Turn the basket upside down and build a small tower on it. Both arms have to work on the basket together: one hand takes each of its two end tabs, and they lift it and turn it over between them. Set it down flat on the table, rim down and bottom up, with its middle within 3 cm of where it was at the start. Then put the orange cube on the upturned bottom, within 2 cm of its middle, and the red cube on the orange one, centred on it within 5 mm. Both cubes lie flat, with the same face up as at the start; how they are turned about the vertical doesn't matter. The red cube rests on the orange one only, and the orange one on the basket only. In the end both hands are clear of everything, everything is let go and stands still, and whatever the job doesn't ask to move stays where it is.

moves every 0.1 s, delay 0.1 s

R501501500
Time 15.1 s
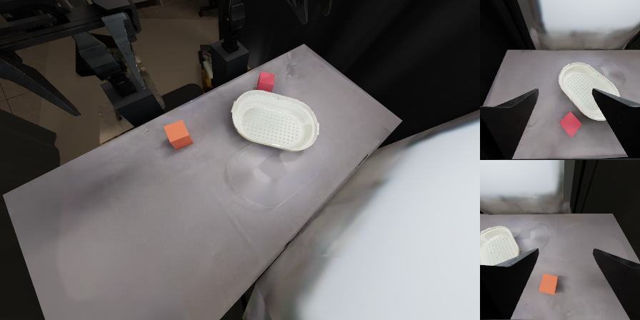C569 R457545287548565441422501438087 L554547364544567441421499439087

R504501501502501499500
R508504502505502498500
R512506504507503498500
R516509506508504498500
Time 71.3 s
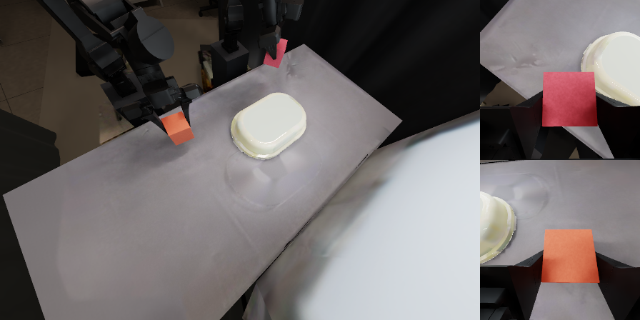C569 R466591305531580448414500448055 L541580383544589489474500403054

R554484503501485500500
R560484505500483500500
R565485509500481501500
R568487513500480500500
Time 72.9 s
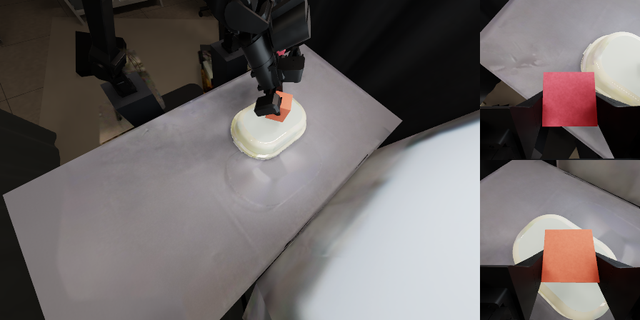C569 R540584326560579486476501403055 L541580383544589489474500403054

hold
hold
R499504500
R499506500
R500506500
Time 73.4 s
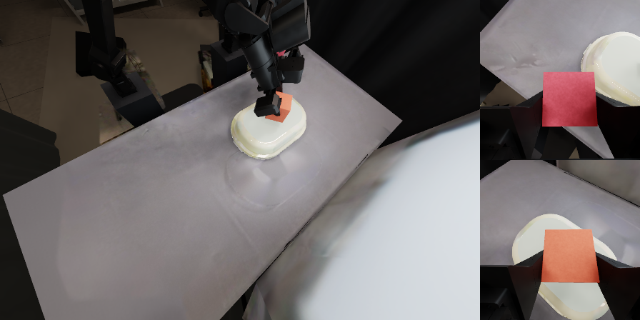C569 R540585326559579486476501403055 L541580383544589489474500403054

R501505501
R500505500
R500505500
R501504500
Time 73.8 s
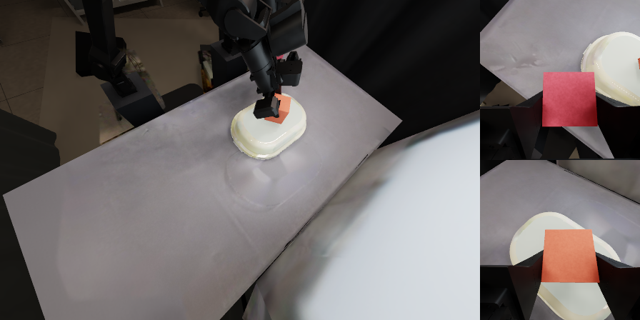C569 R540587326559579486476501403055 L541580383544589489474500403054

R500505500
R500505500
R500505500
R500505500
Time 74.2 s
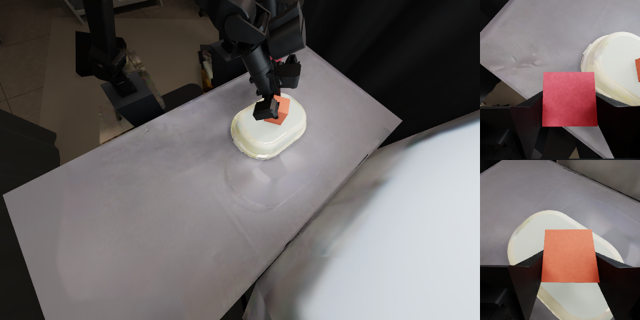C569 R540588326559579486476501403055 L541580383544589489474500403054

R500505500
R500505500
R500503500
hold
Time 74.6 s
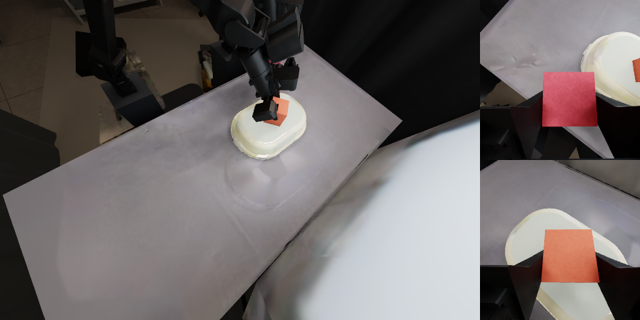C569 R540590326559579486476501403055 L541580383544589489474500403054

hold
hold
hold
R500500500500499500531
R500500500500500500531
